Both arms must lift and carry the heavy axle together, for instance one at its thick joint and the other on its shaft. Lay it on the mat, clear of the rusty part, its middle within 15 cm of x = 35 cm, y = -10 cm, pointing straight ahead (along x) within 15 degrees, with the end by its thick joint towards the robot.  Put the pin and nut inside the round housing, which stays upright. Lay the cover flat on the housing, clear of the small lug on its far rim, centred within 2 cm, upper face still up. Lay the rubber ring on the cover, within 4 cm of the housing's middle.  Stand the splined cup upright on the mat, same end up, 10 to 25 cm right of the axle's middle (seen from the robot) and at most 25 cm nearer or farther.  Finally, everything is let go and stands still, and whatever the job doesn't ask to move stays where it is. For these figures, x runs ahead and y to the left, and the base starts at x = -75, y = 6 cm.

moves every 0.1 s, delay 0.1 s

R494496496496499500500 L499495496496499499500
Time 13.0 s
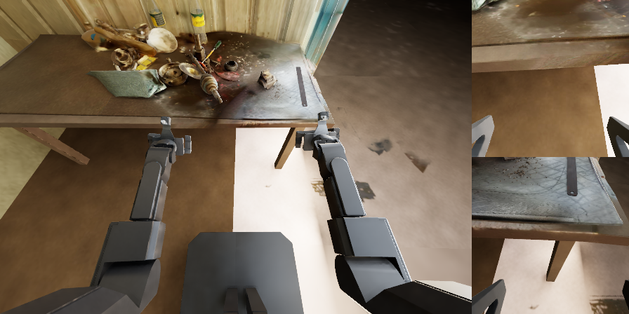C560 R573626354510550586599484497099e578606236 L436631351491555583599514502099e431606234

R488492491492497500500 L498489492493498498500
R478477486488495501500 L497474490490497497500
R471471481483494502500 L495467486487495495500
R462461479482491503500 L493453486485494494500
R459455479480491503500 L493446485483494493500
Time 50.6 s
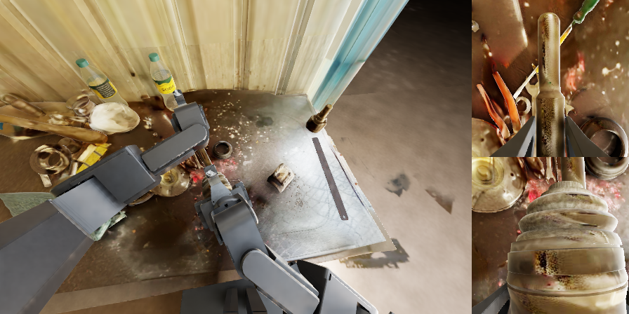C560 R489615282476584549590500544081e560610222 L461615344478586546590500543025e420580279

R500498502 L501502498 B495490480
R500498502 L501502498 B495490480
R500498502 L502502498 B495490480
R500498502 L502502498 B496490480
R500498502 L502502499 B496490480
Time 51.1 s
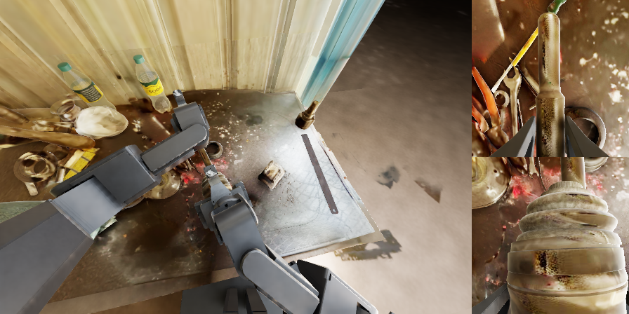C560 R491614285475584549590500545081e562609226 L462614347477586546590500544025e421579282

R499498502 L502502498 B496491481
R499498502 L502502498 B495491480
R500498502 L502502498 B495491480
R500498502 L502502498 B495490480
R500498502 L502502498 B495490480
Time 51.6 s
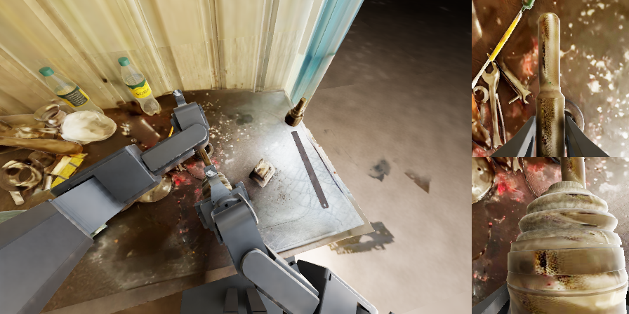C561 R488614280475584549590500544081e559609221 L460614342477586546590500544025e418579277

R500498502 L502502498 B495490480
R500498502 L502502498 B495490480
R500498502 L502502498 B495490480
R499498501 L502502498 B495490481
R499498502 L502502498 B496490480
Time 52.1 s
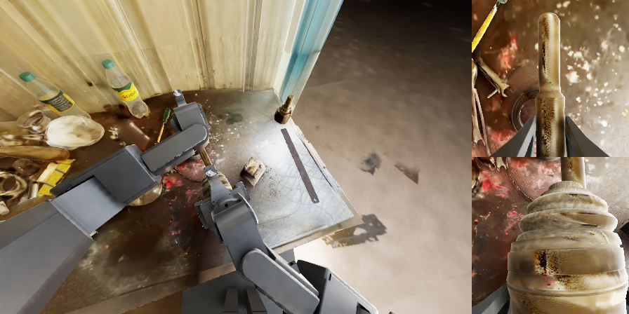C560 R488613281476584549590500544081e559609221 L460614343478586546590500544025e418579278

R500498502 L502502498 B496490480
R500498502 L502502498 B499487484
R500498502 L502502499 B501485487
R500498502 L502502498 B504483490
R500498502 L502502498 B506482492
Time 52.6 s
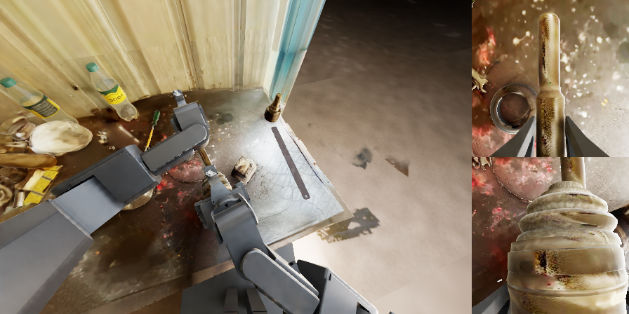C560 R492614287475584549589500545081e564609228 L463614348477586546589500545025e422579283

R500498502 L501502498 B506481492
R500498502 L502502498 B507481492
R500498502 L502502498 B507481492
R500498502 L502502499 B507481493
R499498501 L502502498 B508481493
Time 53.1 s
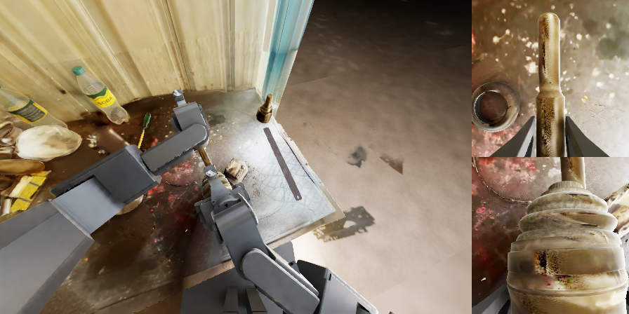C560 R490613281475583549589500545081e561609222 L461613342477586546590500544025e420579277

R500498502 L502502498 B508481493
R500498502 L502502499 B508481493
R500498502 L502502498 B508481492
R500498502 L502502498 B508481492
R500498502 L502502498 B508481492
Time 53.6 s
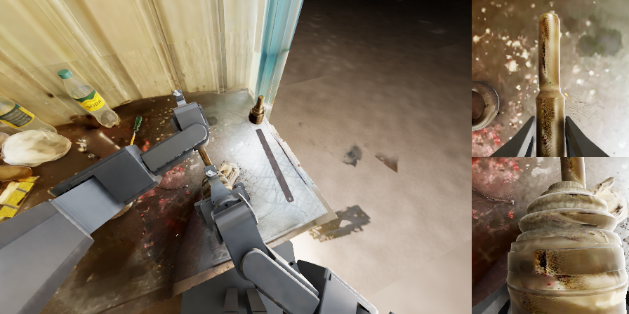C560 R490614283475583549590500545081e562609224 L462614345477586546590500544025e421579280

R500498502 L502502498 B508482493
R499498502 L502502498 B508482493
R499498502 L502502498 B508482493
R500498502 L502502498 B508482493
R500498502 L502502498 B509481492
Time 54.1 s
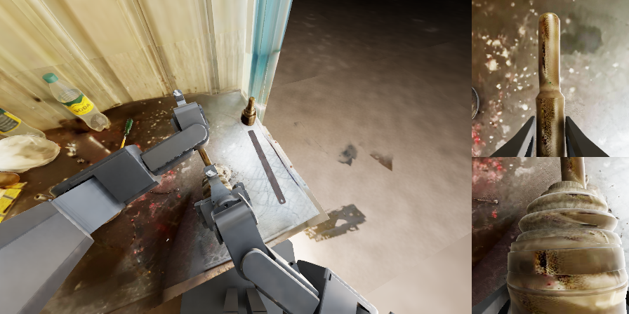C560 R486613282475583549590500545081e557609223 L457613344477586546590500544025e416579279

R500498502 L502502498 B509481492
R500498502 L502502498 B509481492
R500498501 L502502499 B509481493
R499498501 L502502499 B507486495
R500498502 L502502498 B504491497
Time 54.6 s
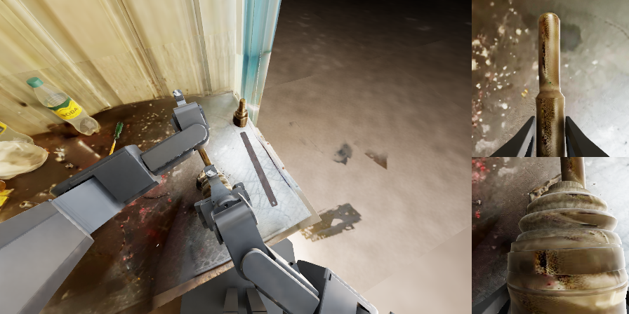C560 R489614282475583549589500545081e561610224 L460614344477586546589500545025e419580278

R500498502 L502502498 B502495499
R500498502 L502502499
R500498502 L502502498
R500498502 L502502498
R506498506 L508502502
R513498510501499500490 L514502506
R525498517 L522502513499499500490
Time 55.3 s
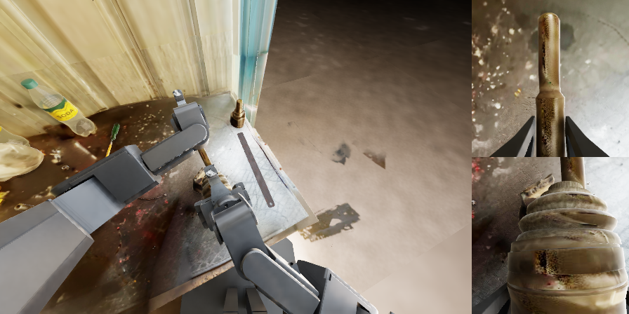C560 R489616284474583549589501546081e562612226 L460617345476586545589501545025e421582280

R536499524502498499490 L533499519500498499490
R540499527502499498490e533496510 L538496523
R538500526502499498490e530495507 L536498521
R530507519 L529507515499499499490
R526513515 L523513511
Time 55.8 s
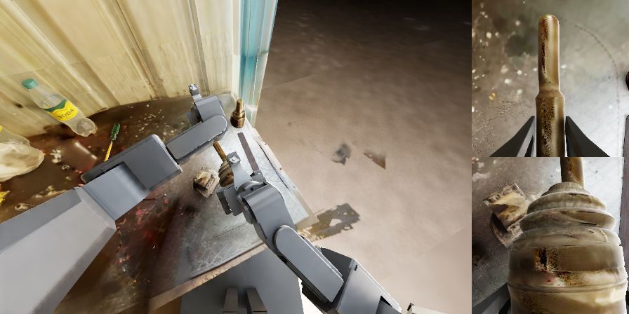C560 R502616292472583549588502548081e572611229 L471617353474585545588502547025e432582286

R518522511499499498490 L515523507498498498490
R512530508498499497490 L510531503498498498490
R509538503497499496490 L506539497496498497490
R507541500497499496490 L506540495496498497490
R509536498497499496490 L506534495496498497490e519519482
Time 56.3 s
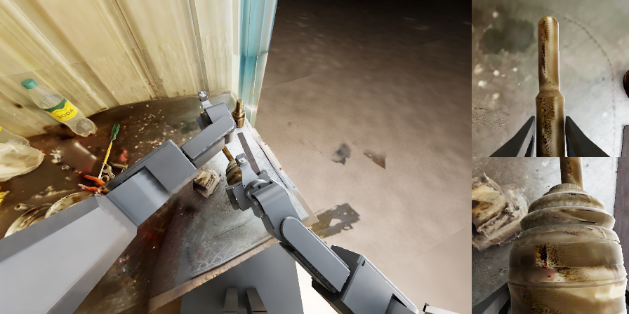C560 R505625297471582550588502548081e579610228 L475628357475585546588501547025e441588284

R510531497496499497490 L507529493496499498490e518515485
R510525498497499497490 L508522494497499498490
R509522499497500497490 L509516496498499498490
R510521499498500497490 L510514497
R510521498497500497490 L509515496498499497490
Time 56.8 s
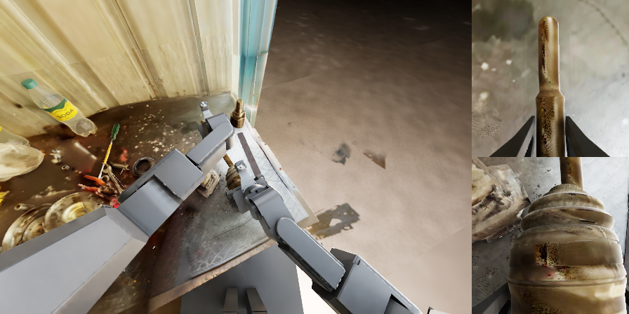C560 R505634296471582549587501549081e580610227 L474638357474586544588502548025e445593279

R510517497497500497490 L509512495498499497490
R510513497497500498490 L509508495498500498490
R510511498497500498520 L510504497498500498525
R510510499497500498520 L510503497498500498525
R511510499497501498518 L510502498499500498522
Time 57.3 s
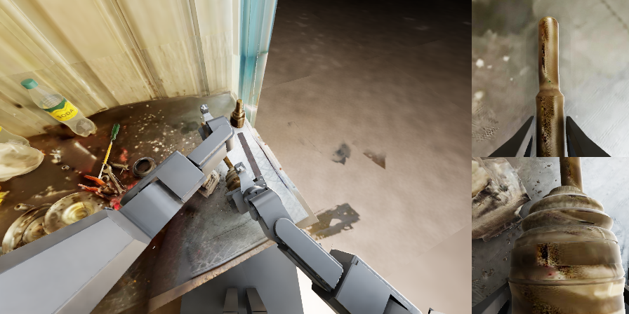C560 R504632298469580552587502549089e580610227 L474640356475587543588502548036e446594278

R516534489491501493500e505499493 L507502499499499498505
R515541484490500492500 L504502498
R511532485491500494500 L501502499
R507520489494500496500
R504510496
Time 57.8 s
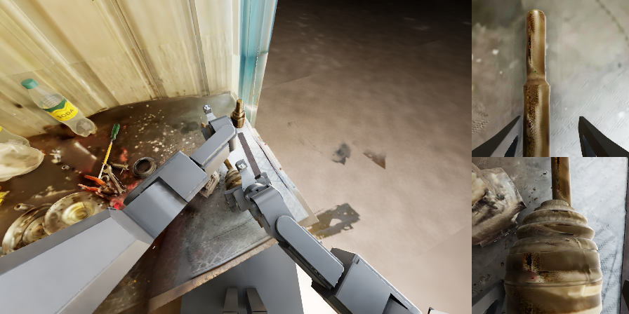C560 R506635298471581550587501549099e580610227 L477640356476587543588501547048e447594278

R503507497
R503506497
R503503498
hold
hold
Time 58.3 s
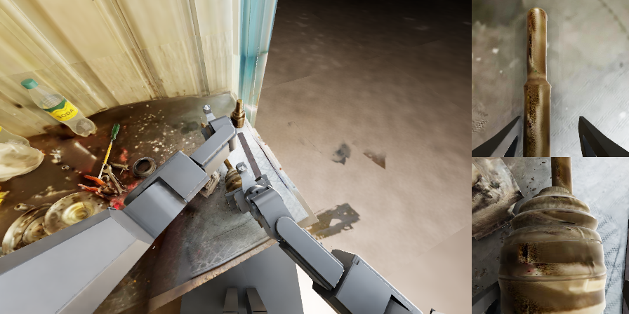C560 R506637297472583549587501549099e581609226 L477641356476587543588501547049e447594278

hold
R501498500 L500490500501501501500
R501497499 L500480500502502501500
R501494498 L498463503505504502500
R502492497 L496450507507505503500
R502488497 L490448506509505504500
R501485497 L488455499508505503500
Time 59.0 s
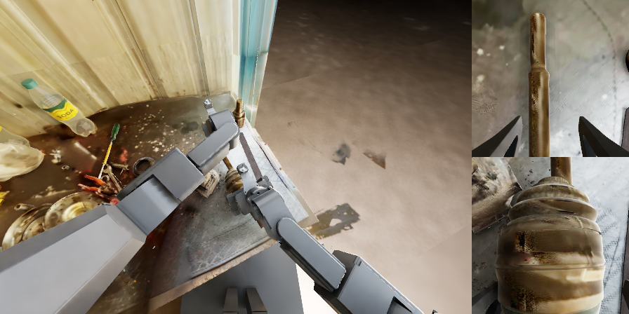C560 R508637295473584547587501549099e581609226 L479630354478588543589500545049e443592280

R500484497 L485473483504508502500
R501483496 L481483474502510502500
R501482494 L475492460501512502495e454504472
R501481494 L473503445499513502495e450508459
R501480493 L472508434498514500493
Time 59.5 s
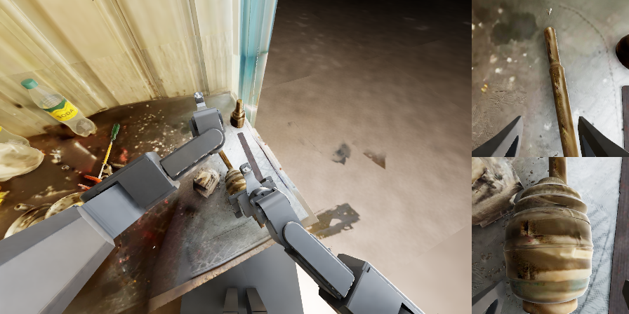C560 R510632293473584547588501548099e583609224 L473620342484586549595500532046e427588276

R501479493502499502500 L470503436499515501500
R501479492502499502500 L471501435498515500495
R501479492 L473503434498515500500
R501480493 L473506433497515500494
R501481494 L471507433496515500500
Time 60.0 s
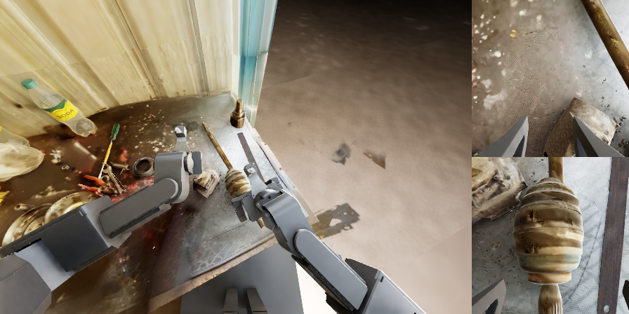C560 R512625289473584547588501548099e584608222 L462624311497588547600500507037e404588251

R501482494 L468508436491513502500
R500483494 L468509436485513505500
R499485495e496501493 L471511440484514505500
R499486495e496501492 L470514438484514505500
R498488495 L469516437484514506495
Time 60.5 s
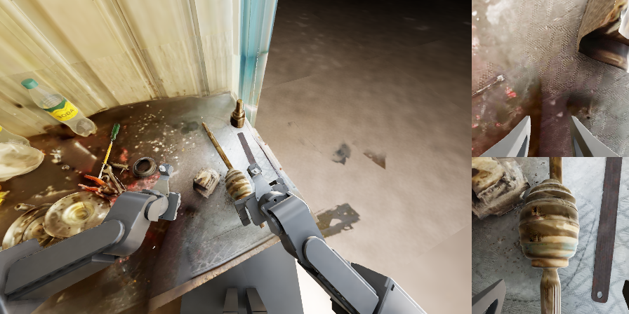C560 R514621286473584547587501549099e585608220 L450631280504596527598501483034e385574232

R499487499503501501500 L470516438483514506495
R498488500 L475514448485511505500
R496490499 L477512457488509505500
R496491499 L484508471492507504500
R496490499 L484506478494504504500
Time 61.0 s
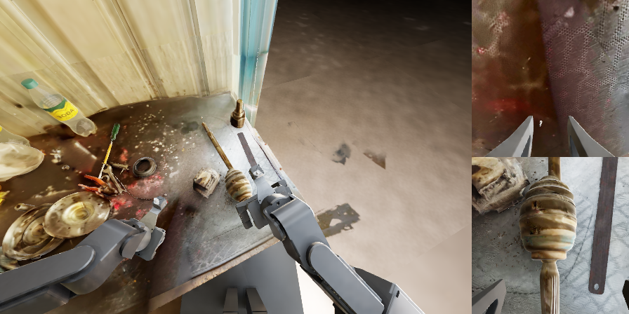C560 R515619285474584548588499548099e585608218 L442638257503600504593499464030e377562226

R496491499 L489503488497502503500
R496492500 L491501491498501502500
R495493500 L493500494
R495494500 L492500494
R496495501 L492500495498501502500
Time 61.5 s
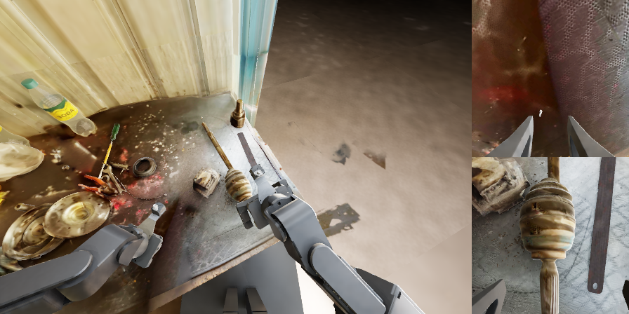C560 R515618285474584548588499548099e585608218 L441640254502600502593499462030e376560226

R497497500 L492499495498501502500
R498498500 L494500497
R498499500 L498500498
L499500498
hold
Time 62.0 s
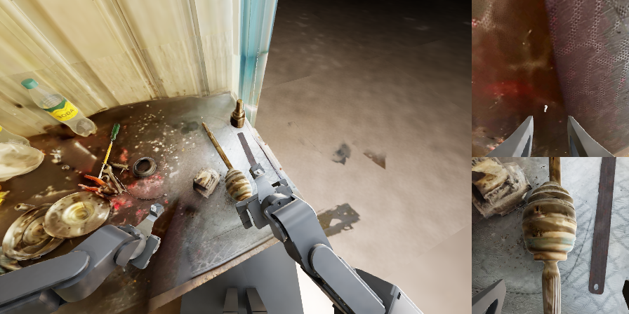C560 R515617285473583549588500548099e585608218 L439639253501600500592500462030e376559226

hold
hold
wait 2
L499506496
L497512492
L496515493
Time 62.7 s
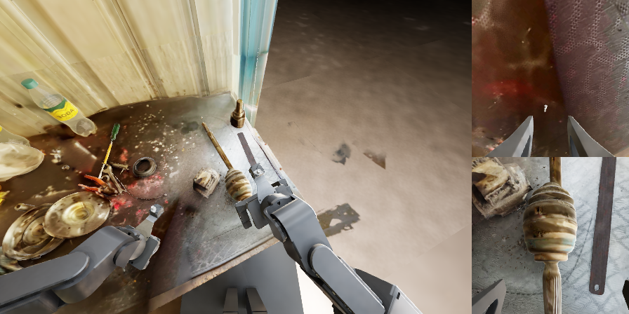C560 R514617285473583549588500548099e584608218 L438640252501600501592500461030e376559226

L498516497
L501513502
L503511501
L507509501
L509509502
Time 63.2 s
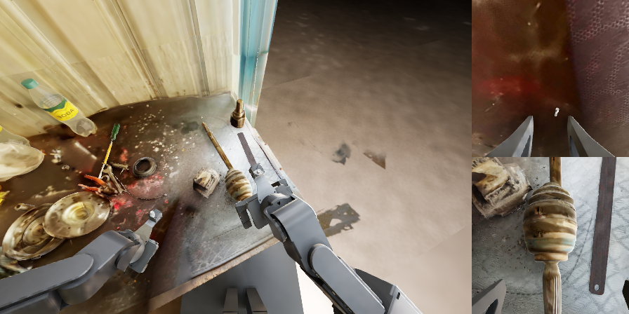C560 R514617285473583549588500548099e584608218 L435646250498600499592502461030e376559225

L508506502
L508505502
L508505502
L508505502
L508505502
L508505502
L508505502
L508505502
L508505502
L508505502
L508505502
L508505502
L508505502
L509500503
L509495503
L512497506
L513500508
L513503509502500498500
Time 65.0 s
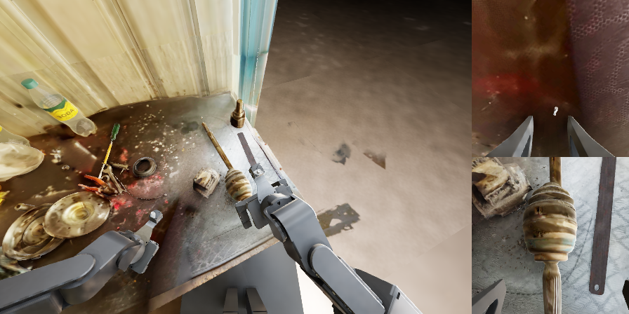C560 R514617285473583549588500548099e584608218 L435646249498600497592501461029e376560225

L511505509503500498500
L510503508503500498500
L509503508503500498500
L509503507503500498500
L509503507502500498500
L509503507
L509503507503500498500
L509503507503500498500
L509503507
L509503507
L509503507
L509503507
L509503507
L509503507
L509500508
L509496509
L509497511502500498500
L509500513503500498500
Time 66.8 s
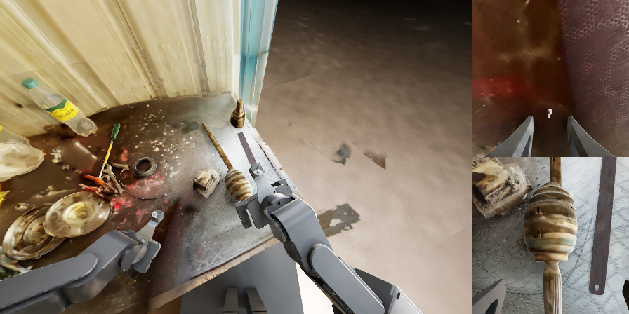C560 R514617285473583549588500548099e584608218 L436646249498600497592501461029e377561225

L508503513503500498500
L509504509
L507503510
L507503510503499499500
L507503510
L508503509
L508503508
L508503508
L508503508
L508503508
L508503508
L508503509
L508503508
L508503508
L508503508
L508503508502500498470
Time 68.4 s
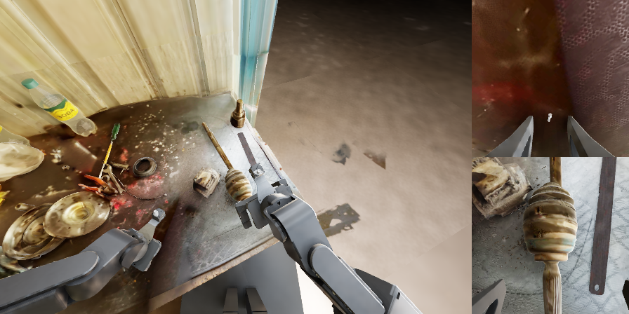C560 R514617285473583549588500548099e584608218 L436646250498600497592500461029e377561226

L508503508502500498470
L507503508502499499484
L506503504
L507503504
L506503504
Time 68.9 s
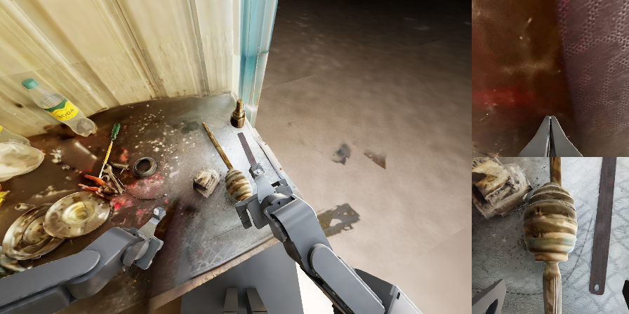C560 R514617285473583549588500548099e584608218 L437646252499600498592501461001e377561226

L506503504
L506503504
L506494504
L506486504
L507474505
L506465506502501498499
L502469507503502499499
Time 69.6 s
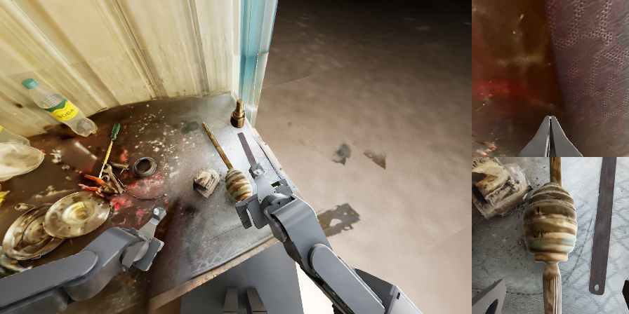C560 R514617285473583549588500548099e584608218 L439642250499600496593499462001e377561226

L500477509504501499499
L501487509503501499499
L500492507
L499494507
L499494507
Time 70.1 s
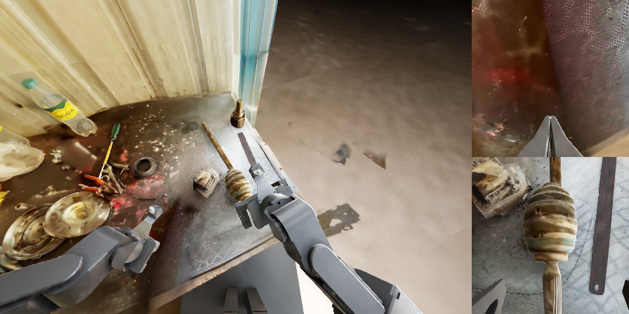C560 R514617285473583549588500548099e584608218 L439636251500600497592499461001e375557227

L499494507
L499495508
L500496506
L500498503
hold
hold
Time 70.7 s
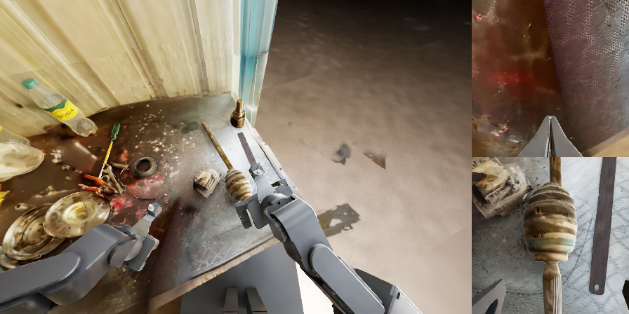C560 R514617285473583549588500548099e584608218 L439635252500600499592499461001e375556227

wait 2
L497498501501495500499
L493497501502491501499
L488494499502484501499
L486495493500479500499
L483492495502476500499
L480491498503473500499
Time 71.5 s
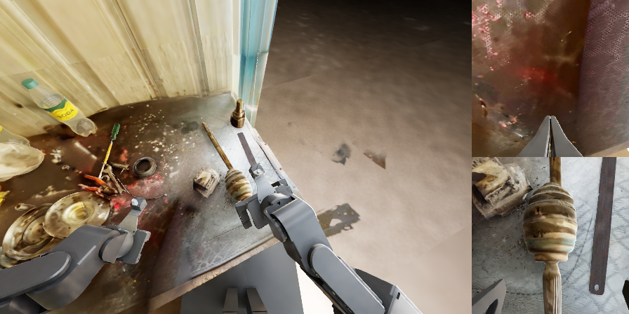C560 R514617285473583549588500548099e584608218 L433632255498600505599503487001e374554224

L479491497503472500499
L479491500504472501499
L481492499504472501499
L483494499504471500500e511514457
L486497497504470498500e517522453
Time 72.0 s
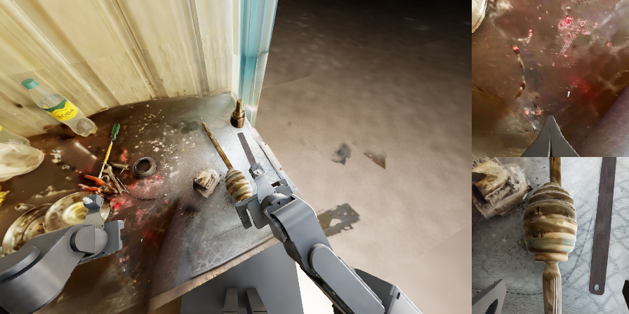C560 R514617285473583549588500548099e584608218 L419627257490599510593505537000e374551213

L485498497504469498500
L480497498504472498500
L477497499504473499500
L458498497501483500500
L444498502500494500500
